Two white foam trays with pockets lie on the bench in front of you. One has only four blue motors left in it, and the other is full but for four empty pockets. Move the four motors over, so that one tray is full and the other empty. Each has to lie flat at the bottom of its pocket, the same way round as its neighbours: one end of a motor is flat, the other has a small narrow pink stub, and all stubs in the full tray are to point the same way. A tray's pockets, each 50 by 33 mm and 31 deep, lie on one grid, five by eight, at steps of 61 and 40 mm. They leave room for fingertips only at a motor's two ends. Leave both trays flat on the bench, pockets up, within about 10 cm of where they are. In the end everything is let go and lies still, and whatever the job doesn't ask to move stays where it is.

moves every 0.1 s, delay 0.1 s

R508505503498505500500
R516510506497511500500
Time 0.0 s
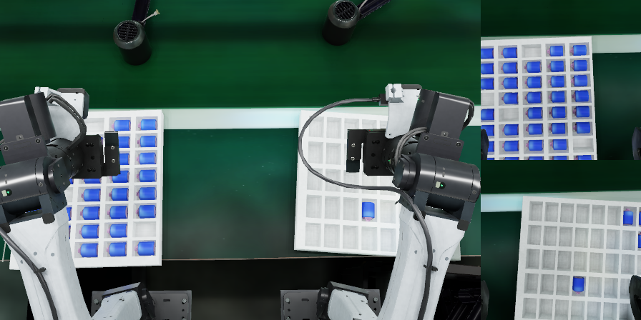C575 R559691309500589545600499501098 L435688306497589546600503501098

R526517511495518501460
R535521513494524501460
R540523513493527501470
R540523512493528501488
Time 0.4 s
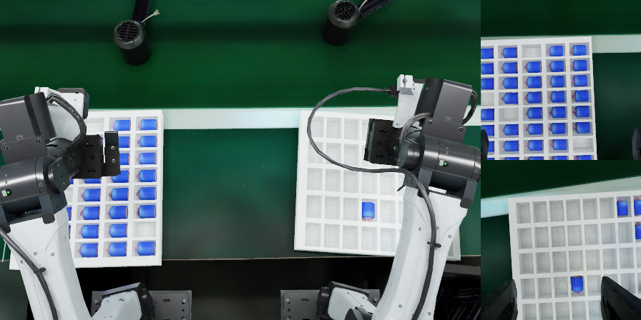C575 R566697313505592538599501484053 L435688306497589546600503501098

R540522511494529501495
R540520512495529501500
R541519512496529501500
R541517514496529501500
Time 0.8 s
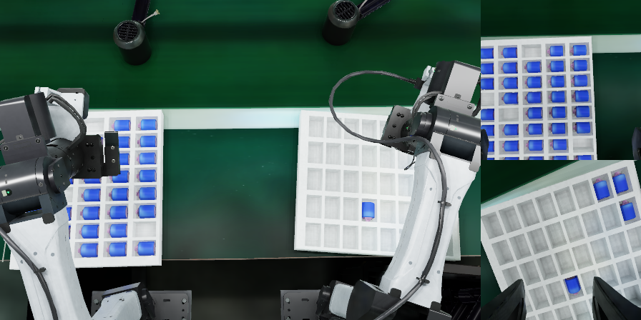C575 R576708317511596525591501458048 L435688306497589546600503501098

R541515515498529500500
R540514515498529500500
R540515514498529501500
R540516514499530501500
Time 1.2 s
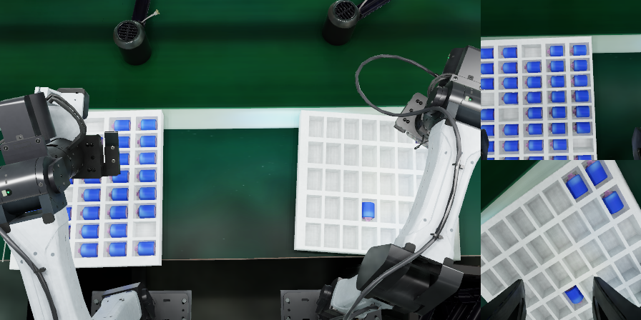C575 R587716322513598515577499436048 L435688306497589546600503501098

R539518512498530502500
R538519512498529503500
R537520512498529503500
R535522511499529503500
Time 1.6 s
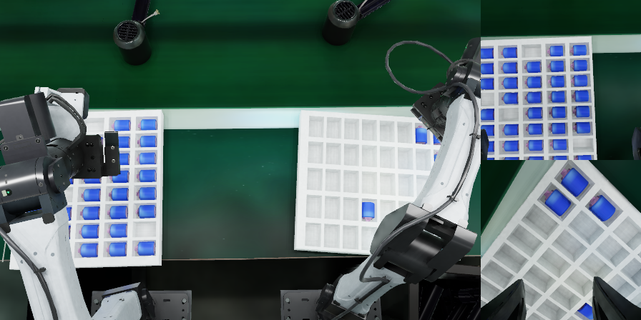C575 R597725327511599506556499417048 L435688306497589546600503501098

R533524510499529503500
R532525510499529504500
R530527510500529505500
R528529510501529505500
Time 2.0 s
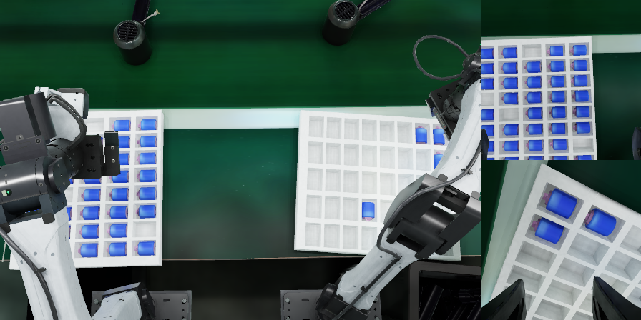C575 R606735331507600500532497405048 L435688306497589546600503501098

R521529508502528506500
R516526507502525505500
R513521506502522504500
R511516507503519503500
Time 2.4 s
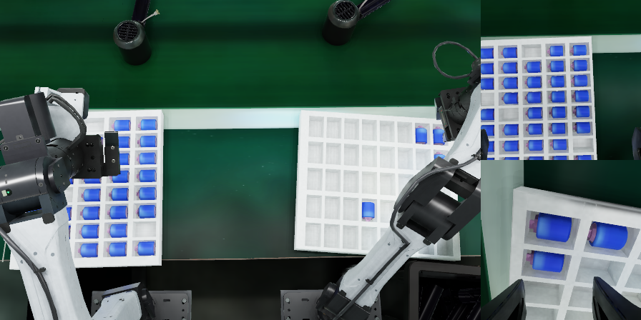C575 R610746332499600495509495401048 L435688306497589546600503501098

R510513507504516502500
R509508506504512501500
R507508504503508501500
R506510502502505501500
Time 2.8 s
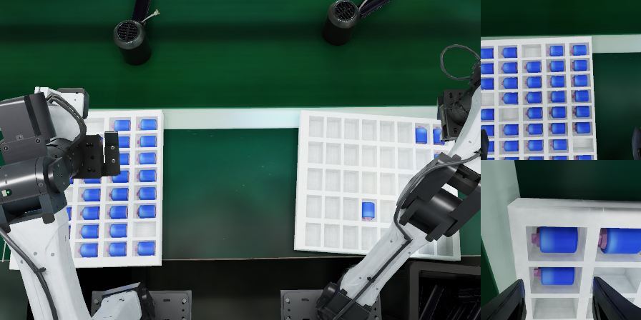C575 R611748334498600498498498400048 L435688306497589546600503501098

R505513500501504501500
R504515498500503501500
R504515497499503501500
R504512497
